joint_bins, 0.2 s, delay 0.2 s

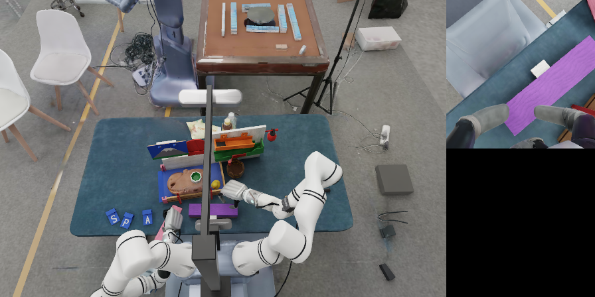R joints 64 -67 -7 -129 -53 53 -38, 247 -56 158, -31 26 -91, 66 75 -1, 25, tips 2 97 122, -13 120 150, -15 79 83, -30 81 74, -49 81 77. L joints 31 -111 -11 -99 99 51 118, 214 233 34, 16 36 -92, 91 -41 -1, 59, tips 8 83 133, 26 134 148, 27 71 84, 38 80 72, 51 86 60. Camera -151 -24 1290, 52 -2 -85, -4 -100 0

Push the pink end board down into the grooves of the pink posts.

128 128 128 128 128 128 128 82 128 128 128 128 128 128 128 128 128 128 128 128 128 128 128 122 125 131 135 125 134 125 148 128 128 128 128 128 128 128 128 128 128 128 128 128 128 128
